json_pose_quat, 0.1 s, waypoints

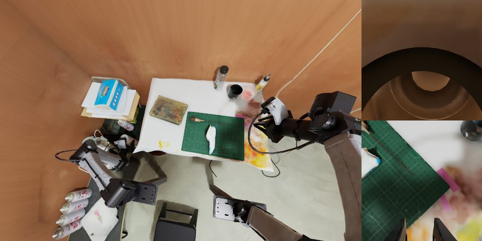R 335 -256 160, 38 42 -82, 72 -69 -2, 25. L 257 494 -306, 82 17 -55, 20 -98 1, 79. Camera 133 -13 643, 34 12 -93, 15 -99 -7
{"right": {"position": [0.335, -0.256, 0.160], "rotation": [0.124, -0.878, -0.373, -0.271], "gripper": 0.025}, "left": {"position": [0.257, 0.494, -0.306], "rotation": [0.046, -0.875, -0.091, -0.473], "gripper": 0.079}}

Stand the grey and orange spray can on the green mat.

{"right": {"rotation": [0.122, -0.879, -0.374, -0.269]}, "left": {"position": [0.258, 0.495, -0.305], "rotation": [0.046, -0.873, -0.089, -0.476], "gripper": 0.021}}
